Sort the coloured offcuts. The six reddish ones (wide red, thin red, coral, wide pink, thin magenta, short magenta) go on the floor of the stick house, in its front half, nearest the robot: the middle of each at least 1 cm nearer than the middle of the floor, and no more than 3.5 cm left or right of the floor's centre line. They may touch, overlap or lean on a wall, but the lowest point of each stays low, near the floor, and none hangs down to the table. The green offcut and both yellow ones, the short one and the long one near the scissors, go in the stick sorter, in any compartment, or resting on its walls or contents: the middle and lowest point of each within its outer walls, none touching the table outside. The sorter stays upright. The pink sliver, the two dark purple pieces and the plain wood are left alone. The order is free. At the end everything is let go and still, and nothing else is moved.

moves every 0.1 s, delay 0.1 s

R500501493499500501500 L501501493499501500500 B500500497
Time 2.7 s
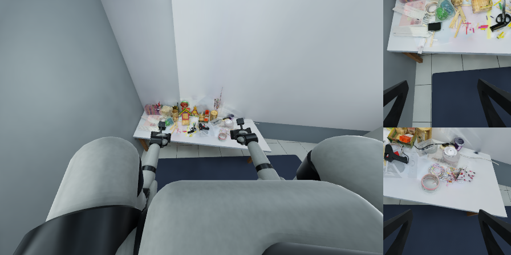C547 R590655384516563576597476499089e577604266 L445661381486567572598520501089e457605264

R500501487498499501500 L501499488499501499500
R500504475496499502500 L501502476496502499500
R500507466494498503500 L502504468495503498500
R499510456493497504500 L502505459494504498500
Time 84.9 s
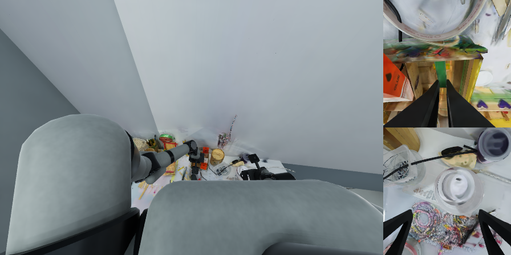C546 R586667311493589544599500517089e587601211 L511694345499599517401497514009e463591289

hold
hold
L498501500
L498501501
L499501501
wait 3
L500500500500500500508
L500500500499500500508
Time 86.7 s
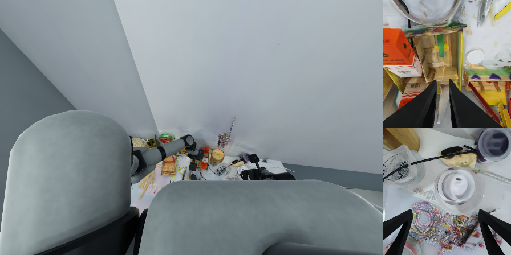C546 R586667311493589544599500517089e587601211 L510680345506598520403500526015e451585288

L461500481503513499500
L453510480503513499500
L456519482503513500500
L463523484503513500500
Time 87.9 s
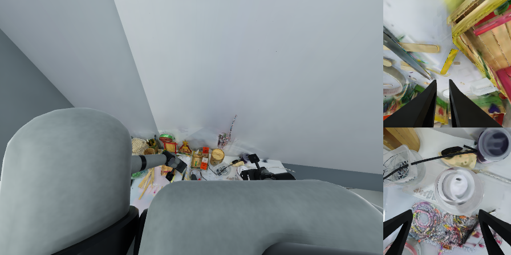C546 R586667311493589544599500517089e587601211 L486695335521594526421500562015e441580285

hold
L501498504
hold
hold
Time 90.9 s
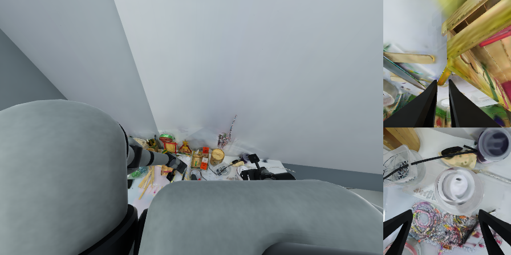C546 R586667311493589544599500517089e587601211 L486700337521594526421500562011e452578292

hold
hold
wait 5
L499496497499498501500
L500491494499496501500
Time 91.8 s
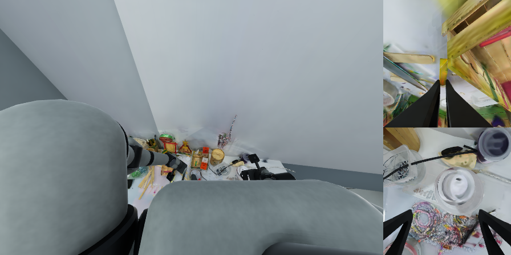C546 R586667311493589544599500517089e587601211 L487700336521594526421500561007e451577292

L505483495498494501500
L504478498497492502500
L513470501496490501500
L519465502497490502500
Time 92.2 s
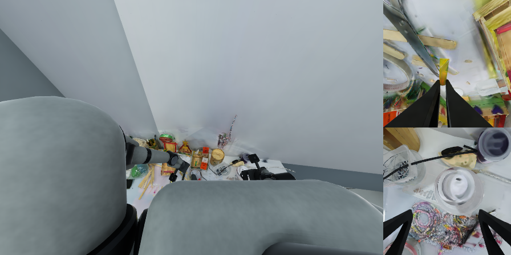C546 R586667311493589544599500517089e587601211 L491692334517595525415501553007e447572292

L525467506497490502500
L529472510497489502500
L530479517497489501500
L533484520498490501500
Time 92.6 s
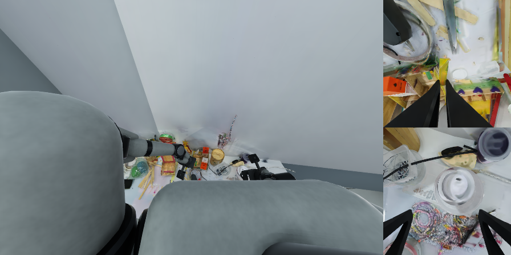C546 R586667311493589544599500517089e587601211 L499681335509597521407500538007e446568295

L529495521498490501500
L521505520497490501500
L514515514497490501500
L512520508497491501500
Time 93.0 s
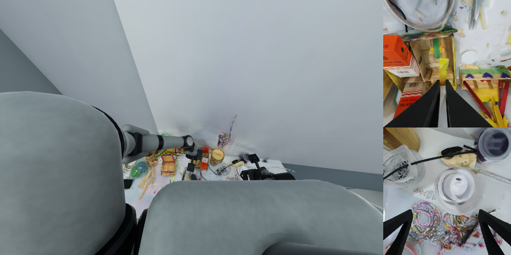C546 R586667311493589544599500517089e587601211 L509679345503598520403498523007e455570298

L510524502497493501500
L506525500498495500500
L504522499
L504519499
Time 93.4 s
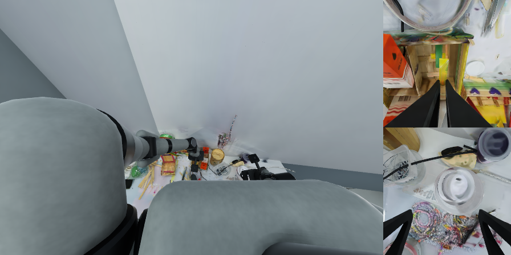C546 R586667311493589544599500517089e587601211 L510689346499599517401497514007e464577298

L505512501
L505507501
L504502502
L502501502
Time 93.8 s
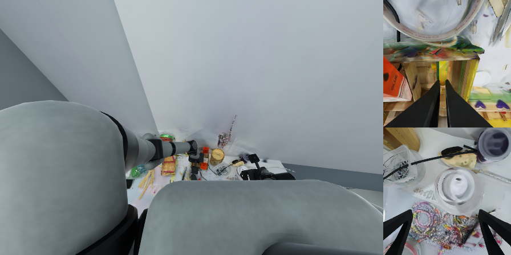C546 R586667311493589544599500517089e587601211 L511693345499599517401497514007e468579298

L502500502
L502500502
L501500502
L501500502
hold
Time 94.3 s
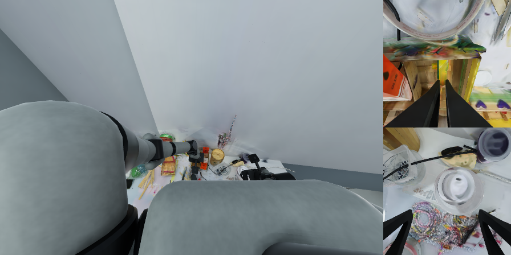C546 R586667311493589544599500517089e587601211 L511693346500599517401497514007e468579298

hold
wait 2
L500500500500500500507
L500499500500500500507
L500496500500500500505
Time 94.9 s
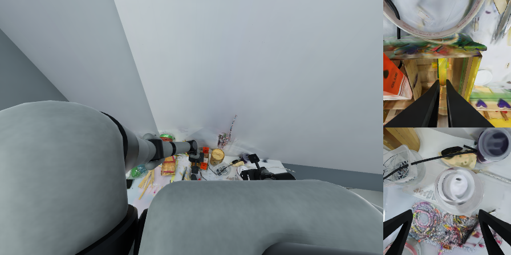C546 R586667311493589544599500517089e587601211 L511693346500598517401498514010e468579298

L500493500
L498489500499495500500
L495485501499491500500
L491480496499486499500
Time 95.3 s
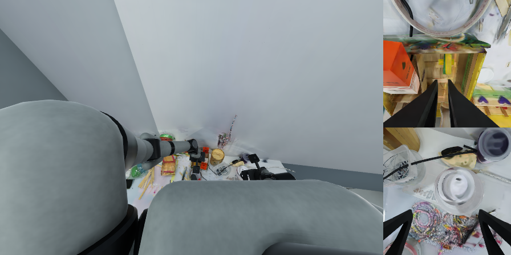C546 R586667311493589544599500517089e587601211 L513690345501599516401500510013e464578297

L487476491499481498500
L479480482498478499500
L473485476497477499500
L469491467496476498500
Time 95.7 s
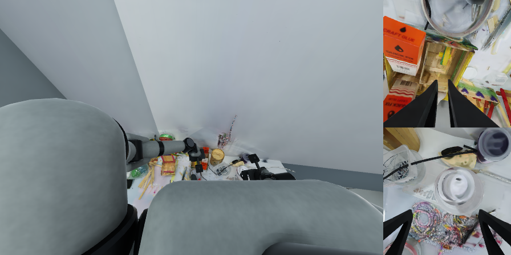C546 R586667311493589544599500517089e587601211 L510680341501599515401504484013e451575294

L465494462496476498500
L460501455495476499500
L458504454495475499500
L457504457496475499500
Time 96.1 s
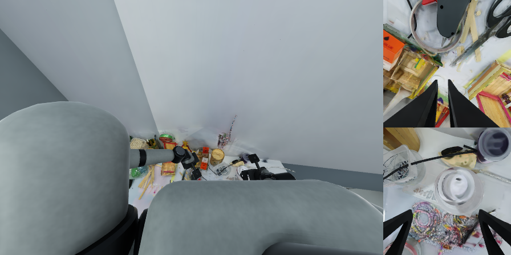C546 R586667311493589544599500517089e587601211 L498677327501599512413507451013e436572285

L457504458496476499500
L456507459495476499500
L454509461495475499500
L455514464496475499500
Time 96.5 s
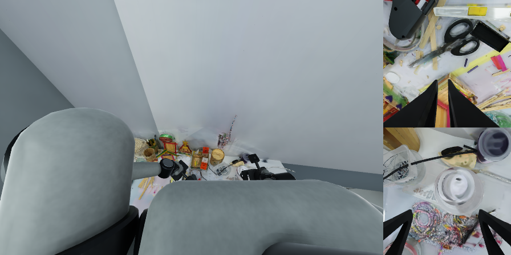C546 R586667311493589544599500517089e587601211 L482678312501600508435506425013e425569274

L456517468496475500500
L462521474496475500500
L469524478496475500500
L477525482496477500500
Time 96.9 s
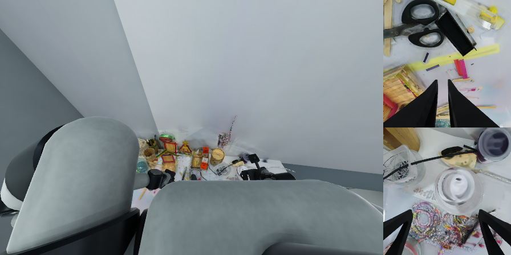C546 R586667311493589544599500517089e587601211 L467685302500600504465504406013e420569266

L482524484496479500500
L491520490497484500500
L498516494498488500500
L504511497499493499500
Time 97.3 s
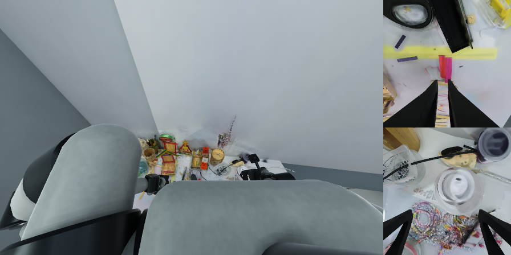C546 R586667311493589544599500517089e587601211 L460693298499600500490500401013e421574262

L502508497
L499504497
hold
hold
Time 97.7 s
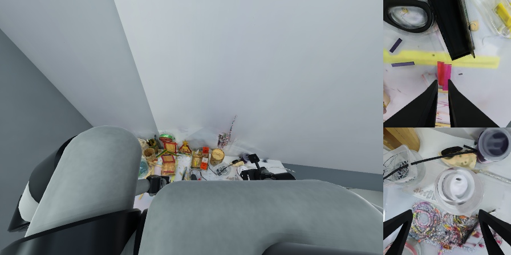C546 R586667311493589544599500517089e587601211 L460696297500600500494500400013e422577262

hold
L501504500499502500514
L502508500499505500514
L503510499500506500508
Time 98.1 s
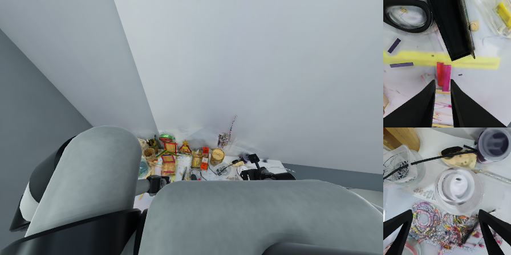C546 R586667311493589544599500517089e587601211 L460697297500600500493500400022e423578262

L503509498500505500500
L503507497
L502506497
L501504497
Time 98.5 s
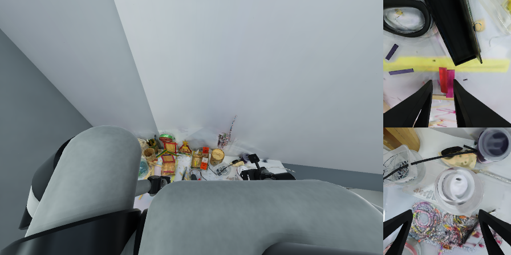C546 R586667311493589544599500517089e587601211 L461699298499600501488501401026e424579263

L501503497
L501503496
L501503496
L501503496
L501503496
L501503496
L501503496
L501503496
L501503496
L501501498
L500498500
L501499497
L501500493
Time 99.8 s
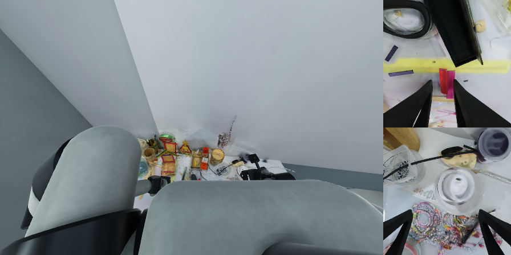C546 R586667311493589544599500517089e587601211 L461700299500600501488500401026e424579263

L502502494
L501503495
L500504496
L499504496
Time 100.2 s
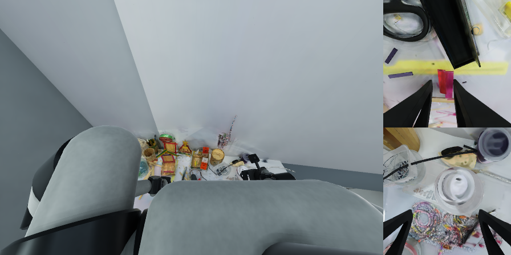C546 R586667311493589544599500517089e587601211 L461700298500600500488500401026e424580263

L499503497
L501501498
L501501498
L501501497
L501501498
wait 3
L501501499500500500488
L501501499500500500488
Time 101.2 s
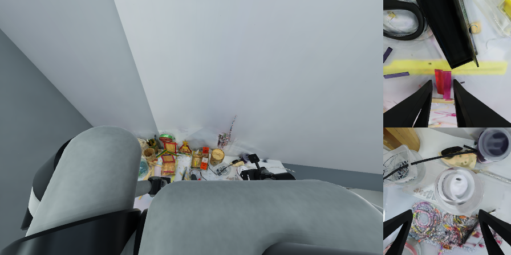C546 R586667311493589544599500517089e587601211 L461700297500600500488500401024e424580262

L500501499500500500494
hold
hold
hold
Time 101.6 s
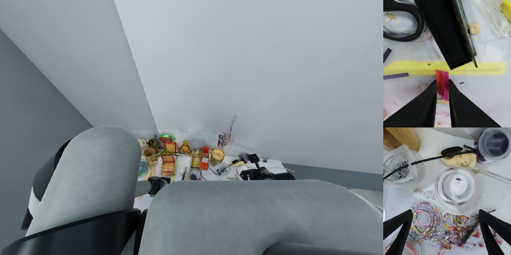C546 R586667311493589544599500517089e587601211 L461700297500600499488499401014e424580262

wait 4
L500501499500500500494
L500501499500500500494
hold
hold
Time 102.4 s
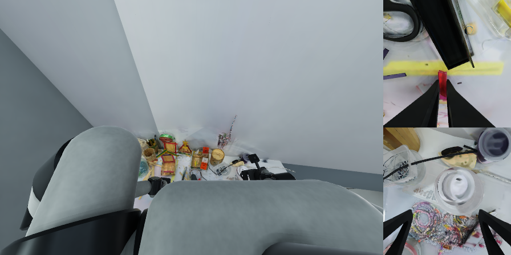C546 R586667311493589544599500517089e587601211 L461700296500600499488499401009e424580262

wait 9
L500497501
L500493501
L499486506
L497481509499498501500
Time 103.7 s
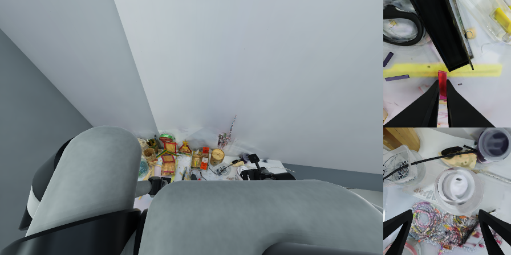C546 R586667311493589544599500517089e587601211 L463699297501600500487500401009e424579263

L494475519500496501500
L495471524500495501500
L495473530500494501500
L496477536500494501500
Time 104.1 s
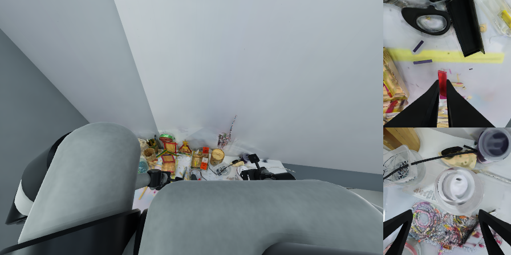C546 R586667311493589544599500517089e587601211 L462689304501600499491500400009e422574265

L497483539500494501500
L500487539500494500500
L501499531500495500500
L499508526499495500500
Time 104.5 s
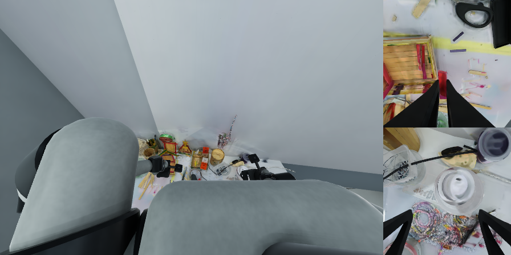C546 R586667311493589544599500517089e587601211 L461683319500600500498500400009e423573270

L501517519499496499500
L503523513500497499500
L504525504
L504523499
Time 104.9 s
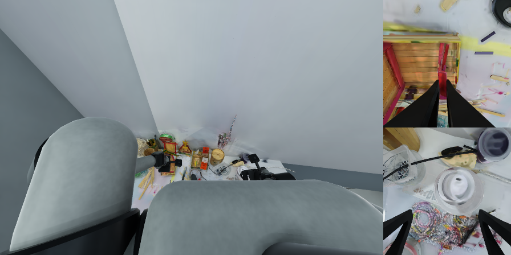C546 R586667311493589544599500517089e587601211 L460690327499600500504500400009e428578273

L503515500
L501509502
L500504503
L500501502
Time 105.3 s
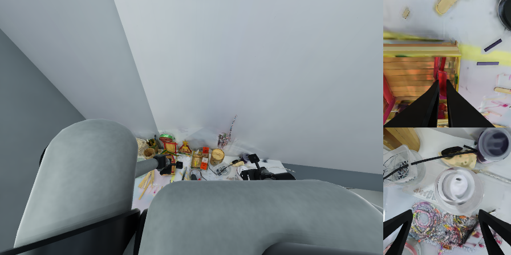C546 R586667311493589544599500517089e587601211 L461696326500600499504499400009e431583273

L500500502
L500500502
L500500502
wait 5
L500500500500500500507
L500499500500500500507
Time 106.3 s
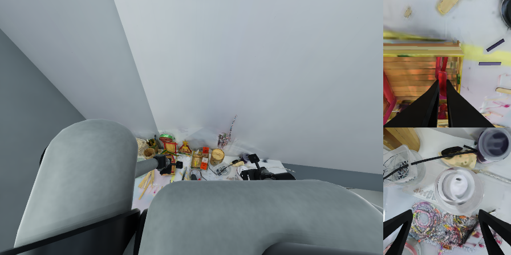C546 R586667311493589544599500517089e587601211 L461696326500600499504499400010e431583273

L500494500500500500505
L499489500
L498480498
L495474496
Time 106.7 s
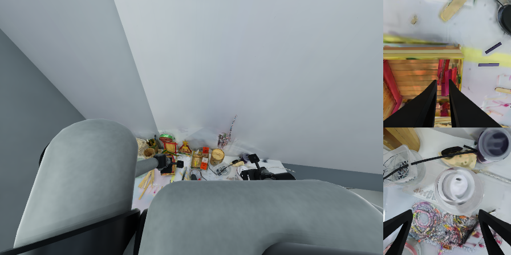C546 R586667311493589544599500517089e587601211 L463693327501600501503501400015e430581273

L495471494
L495472491
L495479489
L495484489
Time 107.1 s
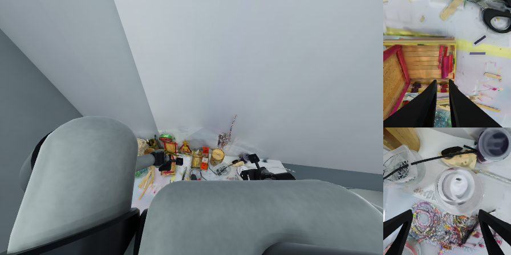C546 R586667311493589544599500517089e587601211 L463681326501600502503502400015e425574272

L496492492
L497498494
L497501495
L497501495
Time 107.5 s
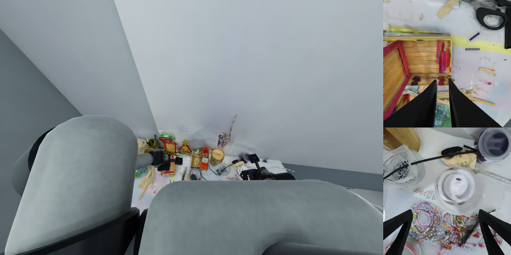C546 R586667311493589544599500517089e587601211 L462678325500600502503502400015e423571271

L498501495
L497501495
L498501497
hold
hold
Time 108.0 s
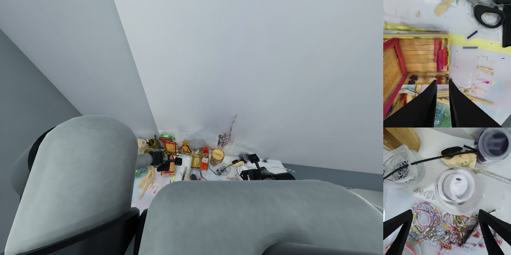C546 R586667311493589544599500517089e587601211 L461678324500600500504500400015e423571271

hold
hold
hold
hold
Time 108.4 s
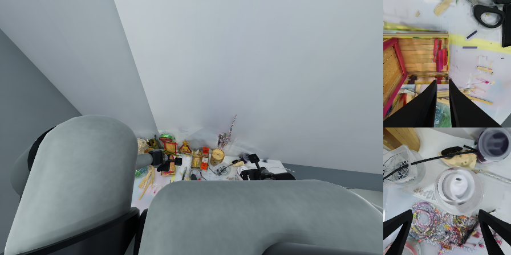C546 R586667311493589544599500517089e587601211 L461678324500600500504500400015e423571271

hold
hold
hold
hold
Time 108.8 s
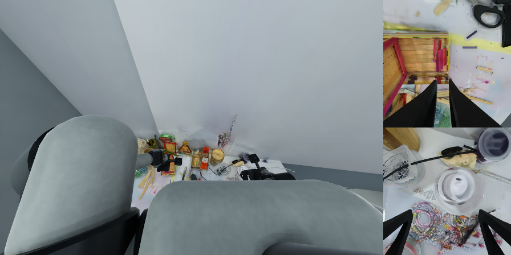C546 R586667311493589544599500517089e587601211 L461678324500600500504500400015e423571271

hold
hold
hold
hold
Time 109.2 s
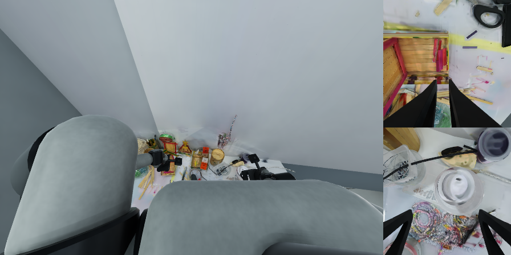C546 R586667311493589544599500517089e587601211 L461678324500600500504500400015e423571271

done
